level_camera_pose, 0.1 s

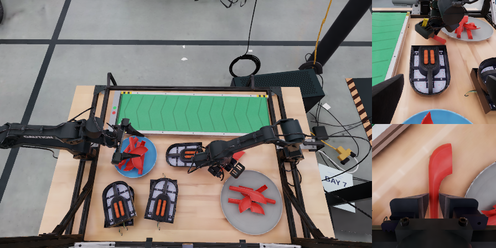R 183 1003 266, 29 95 11, 70 -13 -70, 18. L -186 846 288, 92 38 -10, -10 -2 -99, 79. Camera 1034, 0 91 41, 100 0 0
R546751316529595511570487430018 L454711322592538490490498401079

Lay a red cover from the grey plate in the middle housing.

R546743316529595511570487430013 L454711322592538490490498401080
